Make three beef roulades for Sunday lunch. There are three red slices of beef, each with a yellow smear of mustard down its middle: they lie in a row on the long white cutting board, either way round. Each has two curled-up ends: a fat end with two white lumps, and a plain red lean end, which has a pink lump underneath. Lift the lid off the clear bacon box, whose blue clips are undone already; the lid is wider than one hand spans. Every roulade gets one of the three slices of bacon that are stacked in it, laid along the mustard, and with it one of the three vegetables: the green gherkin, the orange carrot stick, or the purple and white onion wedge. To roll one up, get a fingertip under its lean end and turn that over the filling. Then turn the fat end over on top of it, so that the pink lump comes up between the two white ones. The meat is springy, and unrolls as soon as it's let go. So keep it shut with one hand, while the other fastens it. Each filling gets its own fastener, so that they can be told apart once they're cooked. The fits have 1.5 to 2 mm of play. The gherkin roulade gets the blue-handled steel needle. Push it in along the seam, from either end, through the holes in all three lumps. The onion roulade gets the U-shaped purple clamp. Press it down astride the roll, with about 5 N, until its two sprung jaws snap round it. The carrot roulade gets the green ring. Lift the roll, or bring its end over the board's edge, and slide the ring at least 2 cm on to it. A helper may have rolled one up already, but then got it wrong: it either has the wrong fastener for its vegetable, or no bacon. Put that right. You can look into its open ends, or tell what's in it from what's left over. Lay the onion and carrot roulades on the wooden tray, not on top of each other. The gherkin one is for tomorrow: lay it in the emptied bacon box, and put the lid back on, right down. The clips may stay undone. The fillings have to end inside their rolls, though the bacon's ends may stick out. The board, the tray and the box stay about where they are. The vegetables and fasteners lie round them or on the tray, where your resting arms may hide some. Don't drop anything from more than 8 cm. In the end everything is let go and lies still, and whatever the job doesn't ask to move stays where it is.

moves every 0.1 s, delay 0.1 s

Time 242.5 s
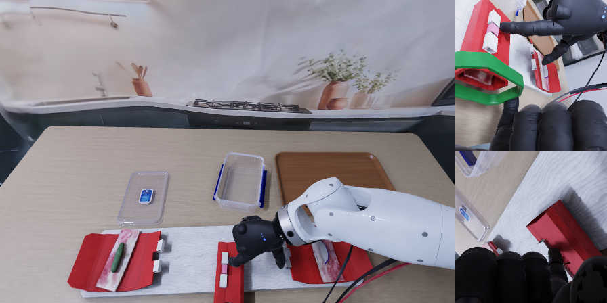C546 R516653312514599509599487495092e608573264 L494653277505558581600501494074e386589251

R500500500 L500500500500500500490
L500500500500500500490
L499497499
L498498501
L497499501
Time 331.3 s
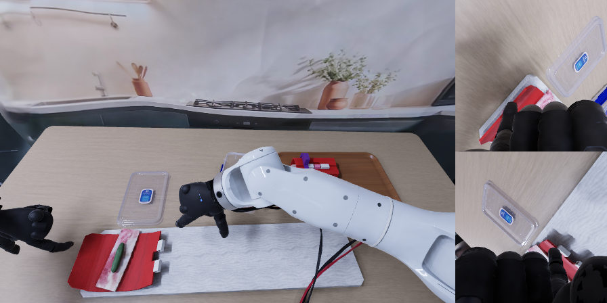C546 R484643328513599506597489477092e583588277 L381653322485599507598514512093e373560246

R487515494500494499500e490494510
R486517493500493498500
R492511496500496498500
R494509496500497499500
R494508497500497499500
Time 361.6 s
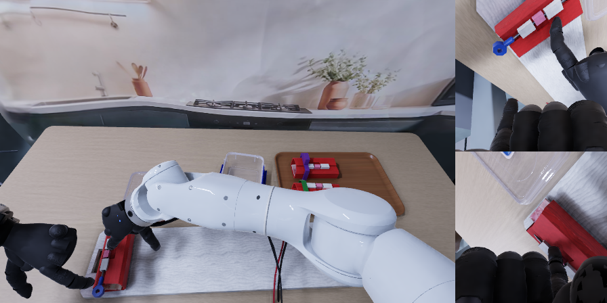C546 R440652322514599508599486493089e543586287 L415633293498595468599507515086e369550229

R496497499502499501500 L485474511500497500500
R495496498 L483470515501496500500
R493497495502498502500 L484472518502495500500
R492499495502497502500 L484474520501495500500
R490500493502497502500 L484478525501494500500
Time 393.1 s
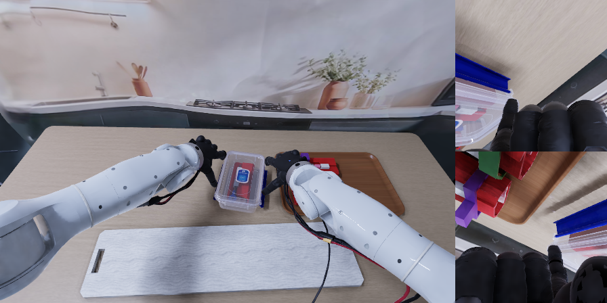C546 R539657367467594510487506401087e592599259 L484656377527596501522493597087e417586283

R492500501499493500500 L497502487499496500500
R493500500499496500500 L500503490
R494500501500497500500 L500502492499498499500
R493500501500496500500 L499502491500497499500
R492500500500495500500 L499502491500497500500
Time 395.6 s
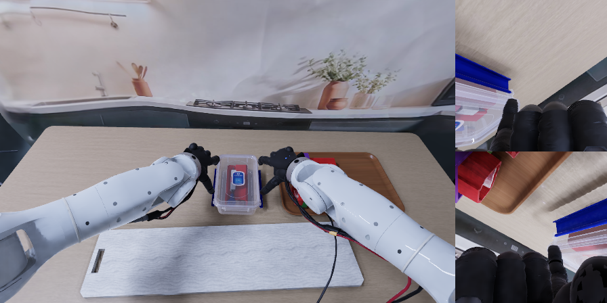C546 R535657368466594505502506400087e593597261 L480656370527596504509493599087e411588279

R512480499 L487480500
R512466498 L486466500
R514456491 L485455494
R517455484 L482454486
R519461481 L481459484
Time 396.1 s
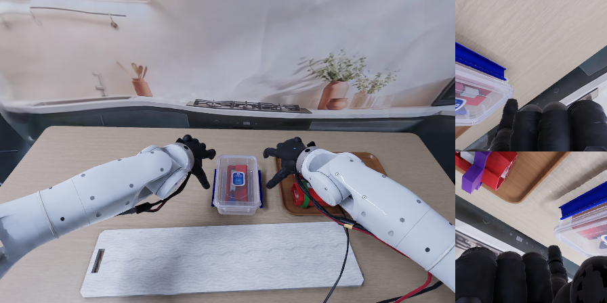C546 R539643365465594504503505400087e599592258 L476643366527596503510494599087e404583278

R517467481 L482463485
R512482489 L487479492
R507494497 L492492499
R504502499 L494500501
R504502500 L494500502
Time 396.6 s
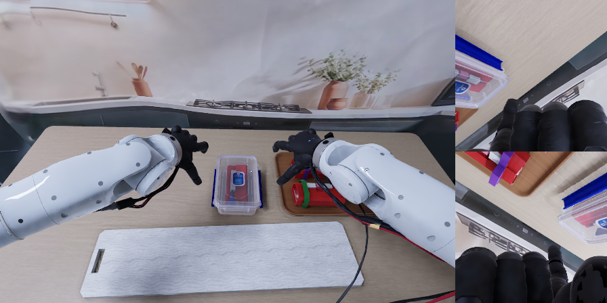C546 R543632359466594505503506400087e606586253 L472632361527596504510493599087e396578275

R504502500 L494500502
R505502500 L494501502
R504502500 L494501502
R504502500 L494501502
R504502500 L494500502
R504502500 L494500502
R504502500 L496500502
R504501500 L496500501
R503501500 L496501501
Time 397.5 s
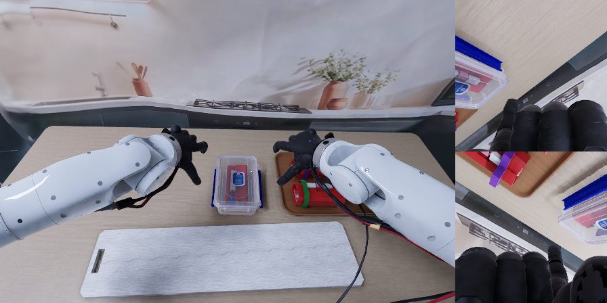C546 R544632359466594505503506400087e606586253 L472632361527596504510493599087e396578275

L496501502
L496500502
L496500501
L496500501
L496501501
L497501501
L497500501
L497500501
L497500501
L497500501
L497500501
L497500501
L498500501
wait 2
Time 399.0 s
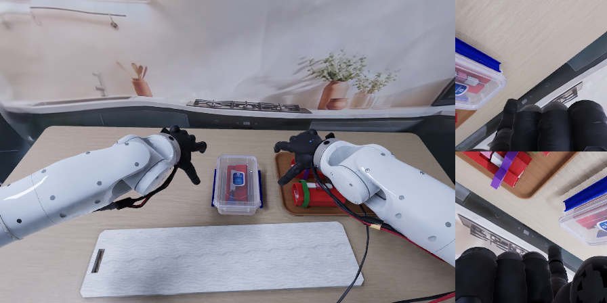C546 R544632359466594505502506400087e607586253 L471632361527596504509493599087e396578275

hold
hold
hold
hold
hold
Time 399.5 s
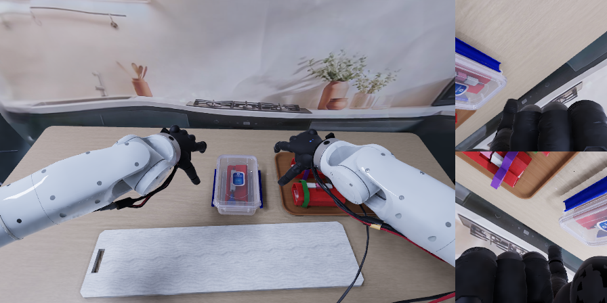C546 R544632359466594505502506400087e607586253 L471632361527596504509493599087e396578275

done
